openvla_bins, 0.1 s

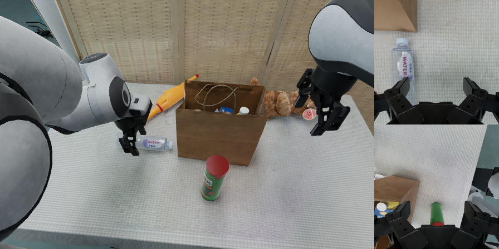R 289 -15 538, -4 66 75, 9 75 -65, 85. L -163 64 768, 19 69 70, -13 72 -68, 85. Camera 789, 3 -63 -78

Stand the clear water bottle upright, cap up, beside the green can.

128 128 128 128 128 128 255 129 123 135 128 121 134 254
